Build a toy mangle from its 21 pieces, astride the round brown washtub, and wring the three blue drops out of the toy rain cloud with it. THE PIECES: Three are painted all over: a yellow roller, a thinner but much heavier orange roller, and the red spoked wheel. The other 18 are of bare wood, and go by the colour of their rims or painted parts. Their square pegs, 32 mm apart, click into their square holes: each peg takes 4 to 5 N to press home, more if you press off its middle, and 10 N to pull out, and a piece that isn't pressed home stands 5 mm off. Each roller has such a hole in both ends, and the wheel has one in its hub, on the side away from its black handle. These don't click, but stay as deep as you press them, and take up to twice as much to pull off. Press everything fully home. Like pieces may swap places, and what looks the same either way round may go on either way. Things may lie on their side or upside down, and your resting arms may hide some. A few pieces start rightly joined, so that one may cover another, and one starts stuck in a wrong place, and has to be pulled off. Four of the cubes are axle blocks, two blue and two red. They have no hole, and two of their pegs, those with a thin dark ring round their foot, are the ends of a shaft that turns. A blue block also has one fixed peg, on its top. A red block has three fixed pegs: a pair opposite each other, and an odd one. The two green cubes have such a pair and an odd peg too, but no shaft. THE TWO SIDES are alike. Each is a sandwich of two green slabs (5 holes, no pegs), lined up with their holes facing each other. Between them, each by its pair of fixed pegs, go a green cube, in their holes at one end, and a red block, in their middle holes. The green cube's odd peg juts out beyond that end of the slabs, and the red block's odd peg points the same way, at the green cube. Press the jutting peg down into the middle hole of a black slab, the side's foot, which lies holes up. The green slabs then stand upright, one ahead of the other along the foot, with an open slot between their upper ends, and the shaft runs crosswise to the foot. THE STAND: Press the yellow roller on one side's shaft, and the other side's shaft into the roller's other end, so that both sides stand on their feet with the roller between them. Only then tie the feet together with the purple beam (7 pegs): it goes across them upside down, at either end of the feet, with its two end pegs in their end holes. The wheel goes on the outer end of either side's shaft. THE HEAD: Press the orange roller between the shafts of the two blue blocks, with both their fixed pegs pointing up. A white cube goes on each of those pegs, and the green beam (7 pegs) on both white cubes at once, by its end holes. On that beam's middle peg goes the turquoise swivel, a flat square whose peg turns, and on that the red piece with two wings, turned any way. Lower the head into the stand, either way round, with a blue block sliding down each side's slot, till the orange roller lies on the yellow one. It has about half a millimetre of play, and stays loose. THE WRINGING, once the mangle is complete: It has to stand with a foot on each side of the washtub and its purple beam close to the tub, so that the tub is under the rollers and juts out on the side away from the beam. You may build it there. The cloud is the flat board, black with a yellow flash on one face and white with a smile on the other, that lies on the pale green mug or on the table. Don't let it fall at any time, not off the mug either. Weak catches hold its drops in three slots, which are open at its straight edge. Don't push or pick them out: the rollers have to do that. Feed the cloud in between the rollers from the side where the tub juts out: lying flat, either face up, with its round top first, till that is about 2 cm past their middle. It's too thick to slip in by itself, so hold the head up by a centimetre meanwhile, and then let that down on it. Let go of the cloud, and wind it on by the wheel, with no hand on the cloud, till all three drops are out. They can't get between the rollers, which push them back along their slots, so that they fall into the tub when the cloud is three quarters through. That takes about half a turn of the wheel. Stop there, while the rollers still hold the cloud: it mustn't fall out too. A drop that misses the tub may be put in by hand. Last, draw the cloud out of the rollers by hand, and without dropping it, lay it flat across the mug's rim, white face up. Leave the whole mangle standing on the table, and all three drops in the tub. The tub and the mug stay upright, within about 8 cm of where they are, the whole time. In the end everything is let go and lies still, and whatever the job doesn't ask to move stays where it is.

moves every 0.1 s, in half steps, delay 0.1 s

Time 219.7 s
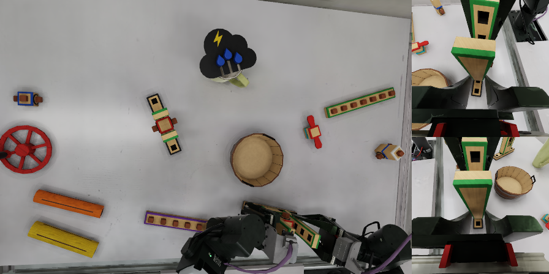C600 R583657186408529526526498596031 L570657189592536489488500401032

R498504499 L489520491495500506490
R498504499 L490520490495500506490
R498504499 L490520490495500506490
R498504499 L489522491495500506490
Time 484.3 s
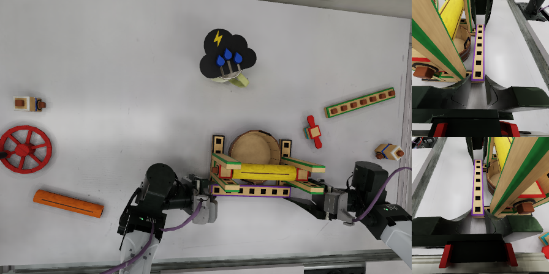C600 R583667203404528505506502600032 L535667206597525496496497400032

R498498499499500502506 L504500498503502500506
R499498504 L515498489507508498500
R505496507 L506498489508508499500
R515496507 L498498490508508499500
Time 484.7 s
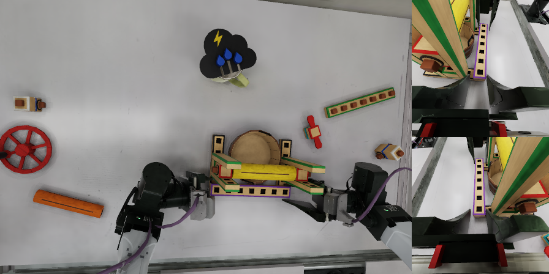C600 R583667202404528504506503600039 L534667208597525498500494400040

R529494506 L484496492508508499500
R543492504 L471494492510508498500
R554484500 L472494490511508499500
R552474496501500508500 L487486484515514497500
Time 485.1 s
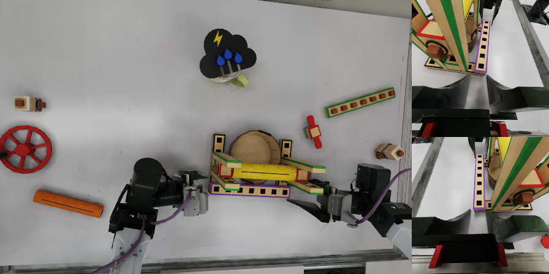C600 R588668201405531505507503600039 L529669209596527501504490401040

R541462495505498509500 L506480477518518494500
R531458494507498511500 L514476473519520492500
R518462500508498512500 L515472476519518490500
R514468509508500512500 L514468480519518490500
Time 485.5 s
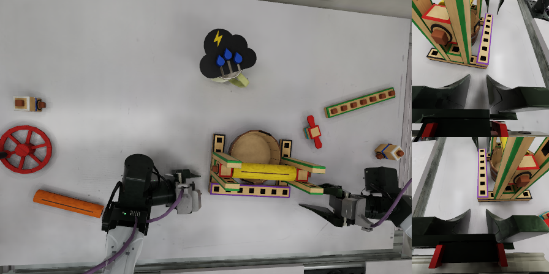C600 R595666198406533504506505600039 L525670209596529502505489401040

R507474516508502512500 L508464481519518490500
R505478522507502511500 L505460481519518490500
R501480527507504511500 L501456480519520487500
R500482531507506511500 L499454479519520487500
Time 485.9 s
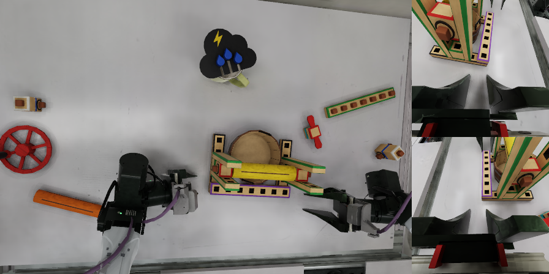C600 R597664196405532502504505600039 L523669210595531503506490401040

R500484531507506511500 L498460477516520487483
R502484533507506511500 L499464476515520489483
R502484533507506511500 L496464476510518490489
R501484534507506511500 L494466479508516494500
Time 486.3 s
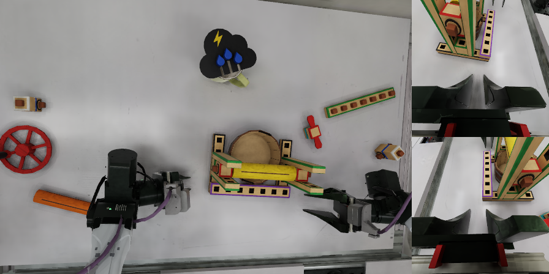C600 R597664195405532501503506600039 L518667211595532503506491401024

R501484534508508509500 L487470481501510498500
R501484534508508509500 L480476484493508505500
R501486534508508509500 L470484486486502514500
R501486534510508510500 L465488489479498522500
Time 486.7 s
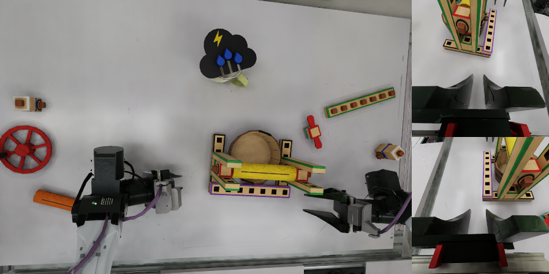C600 R597664195405532501503506600039 L512664213593536504508489401023

R501486534510508510500 L460498485474494528500
R501486534510508510500 L461502484472492531500
R501484534508508509500 L460500485469488532500
R501486534508508509500 L462498490469484532500
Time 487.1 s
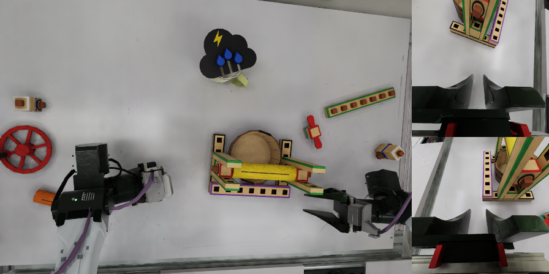C600 R597664195405532501503506600039 L502664215586550507520479404023

R501486534508506509500 L461496494472480531500
R501486534508506509500 L463494495473478532500
R499486533508506509500 L466490498477478531500
R500486528507506511500 L472486500483480527500
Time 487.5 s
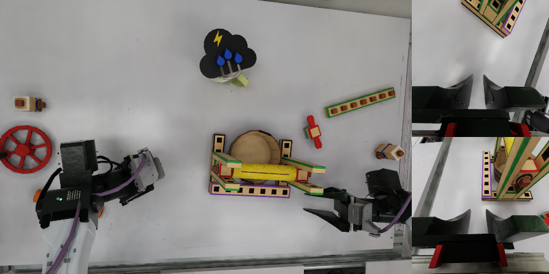C600 R597664196405532501503505600039 L493665217575566509539468413023

R498486527507506511500 L479482501489484520500
R498486527507506511500 L487482500493488515500
R498486527507506511500 L494482501497492513500
R498484527507506511500 L499480502500496510500
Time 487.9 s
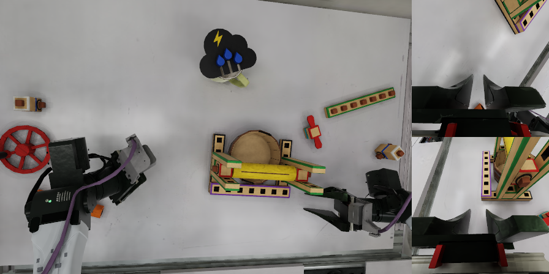C600 R597664196405532501503505600039 L486665217565575512555465424023

R498484527507506511500 L503480503502498510500
R498486527507506511500 L503478505504498508500
R498486527507506511500 L507478504505502507500
R498484527507506511500 L516478503509508502500
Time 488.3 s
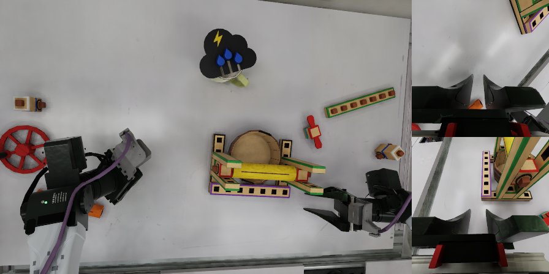C600 R597664196405532501503505600039 L483666218559580513563465431023

R498484527507506511500 L524478499513514497500
R498484527507506511500 L527480499512516495500
R498484527507506511500 L527480499512516495500
R498484527507506511500 L528482497512516495500
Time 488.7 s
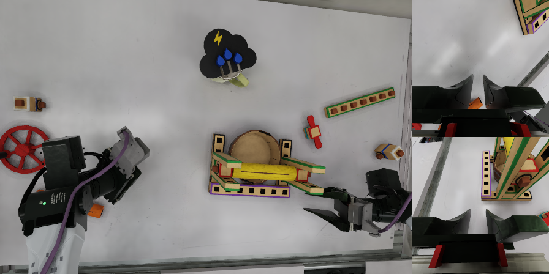C600 R597664196405532501503505600039 L482665218558581514565465432023

R498486524505506509500 L528482497512516495500
R497488516502506510500 L528482497512516495500
R495490509502504507500 L528482497512518495500
R496492505501504506500 L528482497512516495500
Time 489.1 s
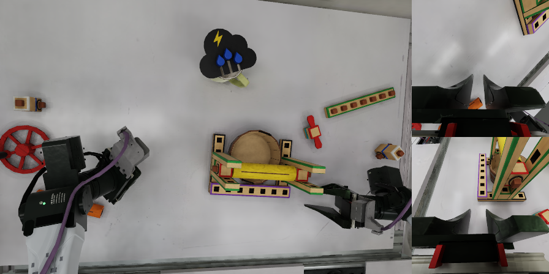C600 R597663199405530504505502600039 L482665218558581514565465432023

R496494505 L527484496509516495500
R497494503 L527486496509516495500
R497494503 L527488496509516495500
R497494503 L527488496509516495500
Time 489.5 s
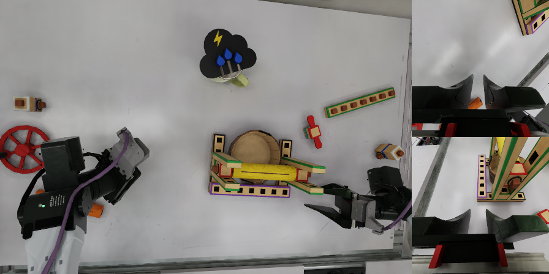C600 R597663199404529504505502600039 L482664218557581515565466432023

R497494503 L527488496509516495500
R497494503 L527488496509516495500
R497494503 L527488496509516495500
R497496503 L527488496509516495500
L524490496507514495500
L522494495504510495500
L515500494499506494500
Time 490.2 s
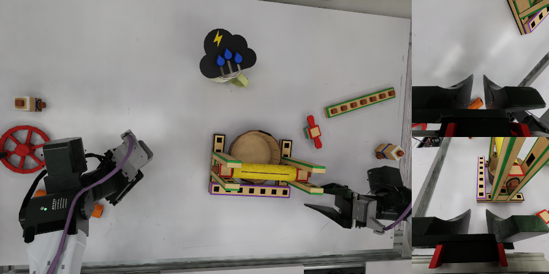C600 R597662200404528505506502600039 L484663219558580515561469427023

L509502495
L505500497
L505500497
L505502497
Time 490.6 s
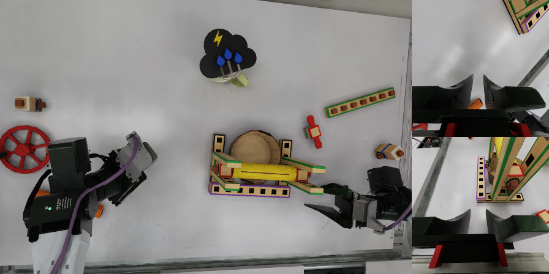C600 R597662200404527505506502600039 L485663218559580514560469426023

L506502499
L506502499
L506502499
L506502499
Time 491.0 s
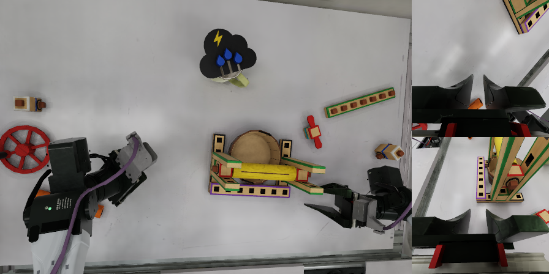C600 R597662200404528505506502600039 L485663218559580514560469426023

L506502499
L504502498
hold
hold
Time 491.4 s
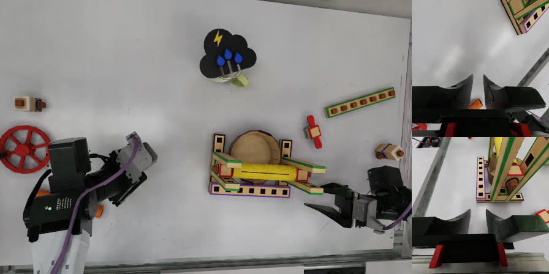C600 R597662200404528505506502600039 L485662218560579514559468426023

hold
L500504497
L481502505495486509500
L463500511490472518500
L445498517487458525500
L430494523485448531500
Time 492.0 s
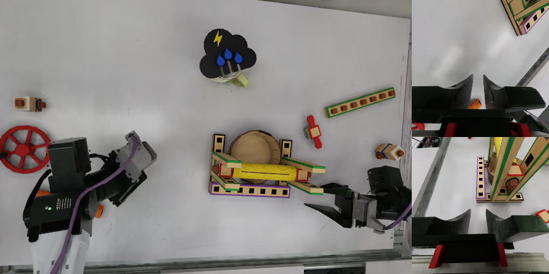C600 R597662200404528505506502600039 L485663218558580514562467429023

L421488531488442534500
L418482537491438536500
L418482537494438536500
L419480539498436537500
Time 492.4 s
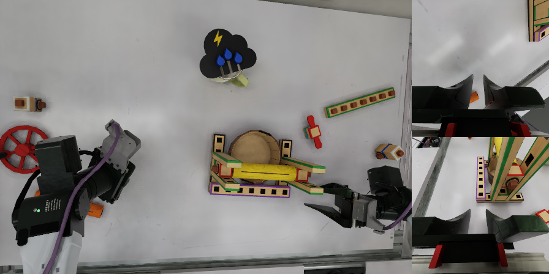C600 R597662200404528505506502600039 L477663219545587518580469448023

L417476541502436535500
L418472544505434535500
L416470545508434535500
L417470548509434533500
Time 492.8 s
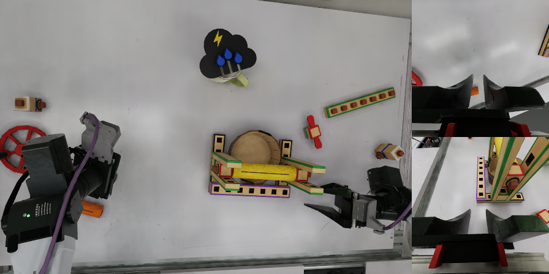C600 R597662200404528505506502600039 L469662222529593523593478471023

L417468548512434533500
L414466548515432533500
L414466548516432531500
L414464548519432531500
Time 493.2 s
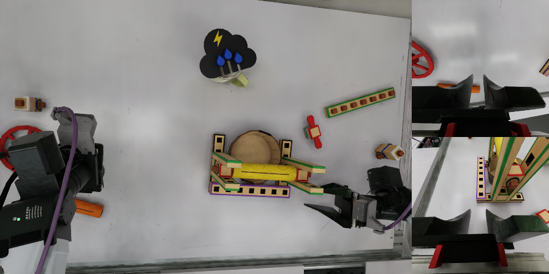C600 R597662200404528505506502600039 L462660225513595528599488496023

L413460550523432529500
L413460550524432530500
L411458549527432530500
L411456551530432530500
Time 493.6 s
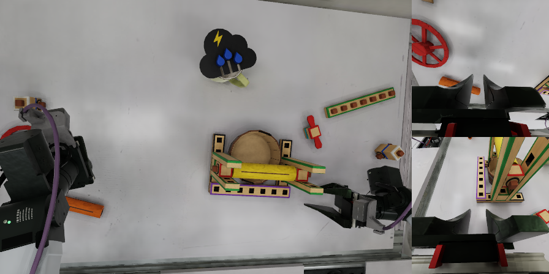C600 R597662200404528505506502600039 L454659228497595532597495522023

L407456553531430528500
L407456553534430528500
L404462554534432528500
L404470554534434528500
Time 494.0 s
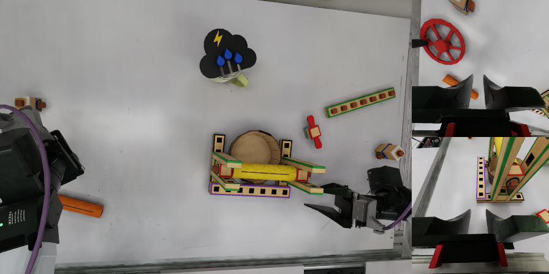C600 R597662200404528505506502600039 L447658231482592535589500546023

L413484550531446525500
L422498545526456522500
L433510538519466518500
L442516530513472516500
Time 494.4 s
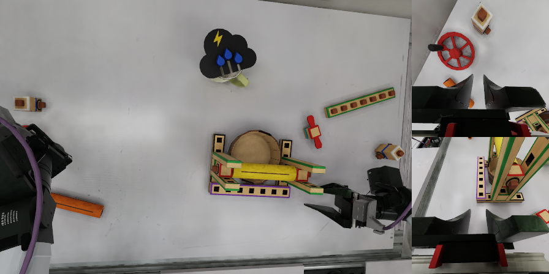C600 R597662200404528505506502600039 L439656236470586540578499562023

L449518521509476515500
L454516519509480515500
L455514517509482515500
L457516514507482514500
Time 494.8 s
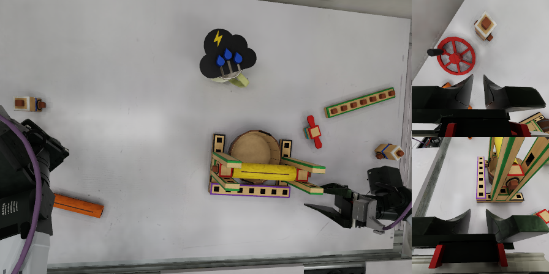C600 R597662200404528505506502600039 L437659239467585541576498565023

L457518511505484512500
L458518510504484514500
L460512508504484514500
L464508506504484514500
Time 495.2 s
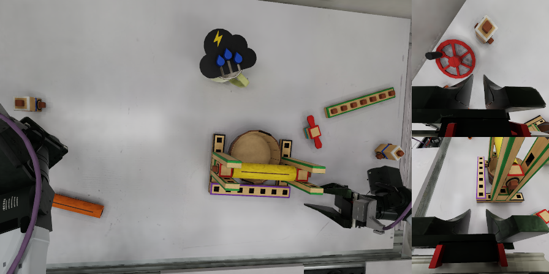C600 R597662200404528505506502600039 L436661240467585541575498566023

L465506505504486514500
L465504505504486514500
L466504503504486514500
L466504503504486514500
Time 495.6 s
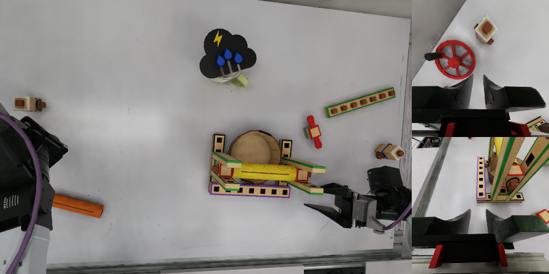C600 R597662200404528505506502600039 L436661240467585541575497566023

L466504503503486513500
L466502503503486513500
L466502503504486514500
L466502503504486514500
L466502503504486514500
L466502503503486513500
L465502505503486513500
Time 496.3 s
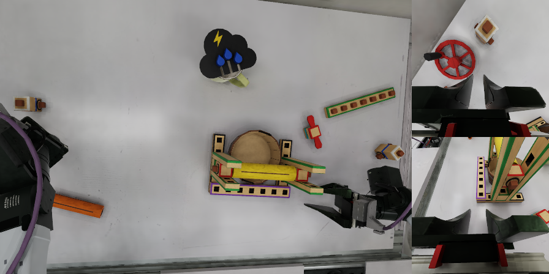C600 R597662200404528505506502600039 L436661240466585541575498566023

L469502503504486511500
L472502503502486510500
L473500504502488510500
L473500501502488510500
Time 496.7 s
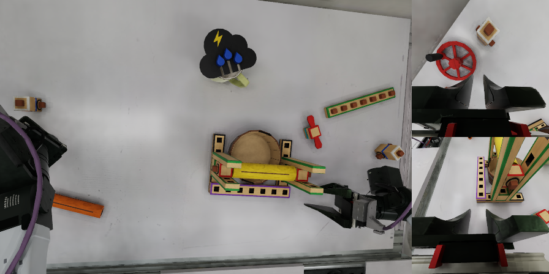C600 R597662200404528505506502600039 L435662240465584541574498567023

L473500501502488510500
L475500503502488510500
L475500503502488510500
L475500503502488510500
L475500503502488510500
L475500503502488510500
L477500502502490510500
L483500502502494507500
